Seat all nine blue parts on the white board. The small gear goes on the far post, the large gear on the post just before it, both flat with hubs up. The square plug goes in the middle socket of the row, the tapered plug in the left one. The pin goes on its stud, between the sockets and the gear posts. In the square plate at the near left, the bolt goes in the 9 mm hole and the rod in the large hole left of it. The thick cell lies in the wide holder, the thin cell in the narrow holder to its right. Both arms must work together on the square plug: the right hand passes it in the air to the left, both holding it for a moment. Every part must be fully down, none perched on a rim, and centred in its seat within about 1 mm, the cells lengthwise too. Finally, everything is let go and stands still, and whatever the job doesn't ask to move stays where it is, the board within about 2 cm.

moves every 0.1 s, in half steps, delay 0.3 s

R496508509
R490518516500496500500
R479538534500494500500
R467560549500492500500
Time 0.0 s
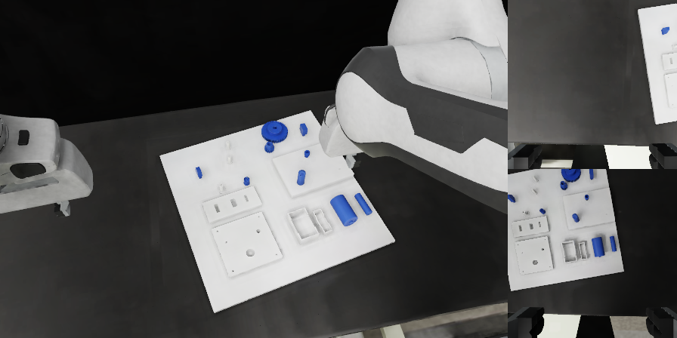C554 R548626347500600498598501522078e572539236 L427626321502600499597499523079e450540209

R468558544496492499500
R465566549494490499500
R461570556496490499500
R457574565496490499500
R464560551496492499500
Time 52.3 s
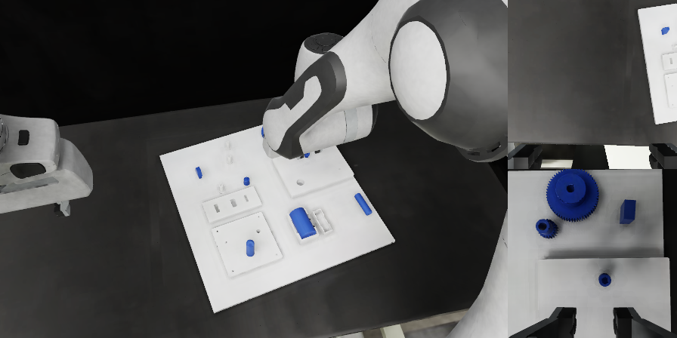C554 R530683394501600501593499537028e553550315 L427626321502600499597499523078e450540209

R499518518
R499518518
R500516516
R501512513
R502508509
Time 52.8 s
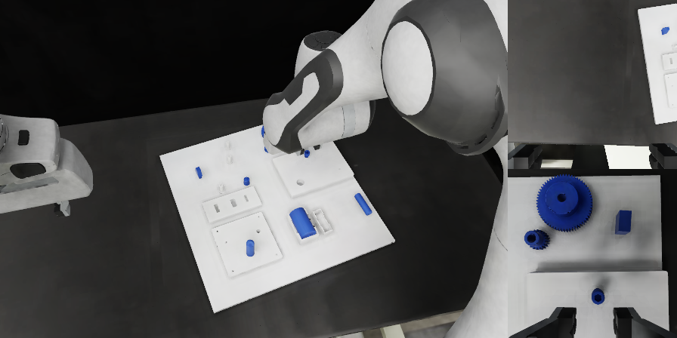C554 R530685397501600501593499537028e552552318 L427626321502600499597499523078e450540209

R500504506
R501502504
R499502504
hold
hold
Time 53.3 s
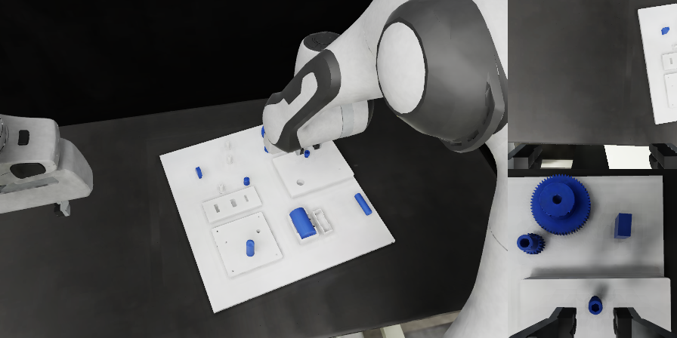C554 R530686399501600501593499537028e552554320 L427626321502600499597499523078e450540209

hold
hold
hold
hold
hold
hold
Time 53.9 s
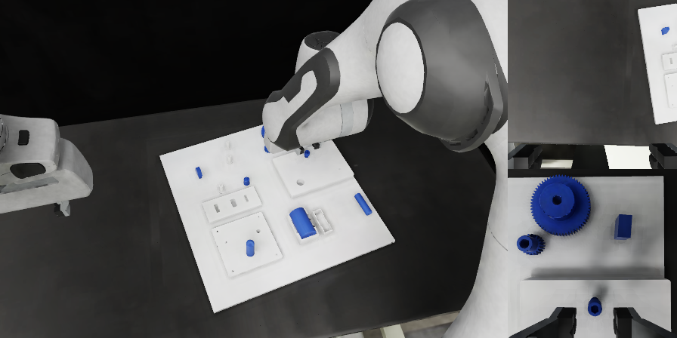C554 R530686399500600500593500538028e552554320 L427626321502600499597499523078e450540209

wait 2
R500508498
R500516498
R500520498
R500518500
R499518504
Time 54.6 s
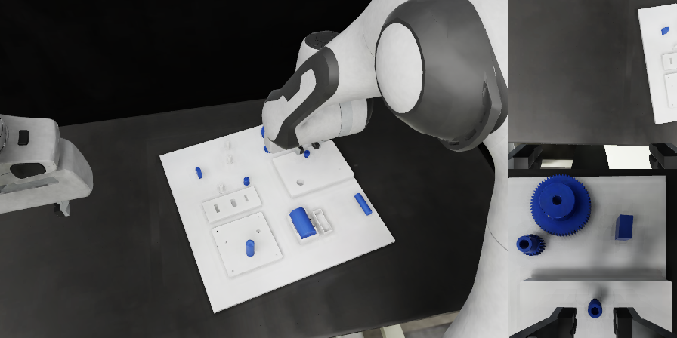C554 R530687399500600500592500538028e552554320 L427626321502600499597499523078e450540209

R499518506
R499518506
R499518506
R499514506506500501500
R499510506506500501500
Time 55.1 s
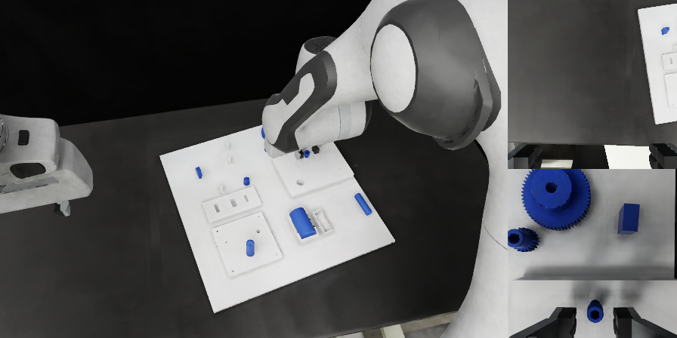C554 R530690398501600498593500538028e551556322 L427626321502600499597499523078e450540209

R499506506506500501500
R499502506506500501500
R497502505506500501500
R497502505506500501500
R497502505506500501500
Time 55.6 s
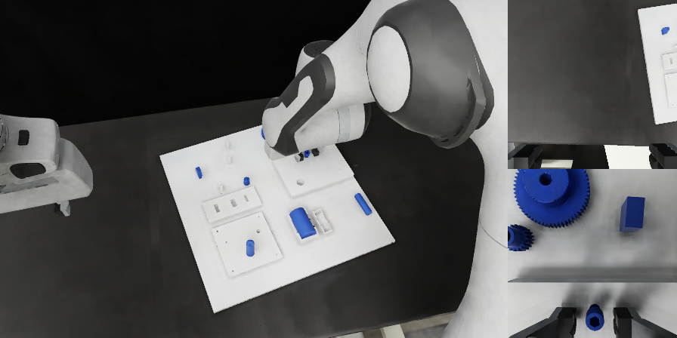C554 R530692398501600497593500538028e551557323 L427626321502600499597499523078e450540209

R497502505506500501500
R497502505506500501500
hold
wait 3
R501498496
R501498496
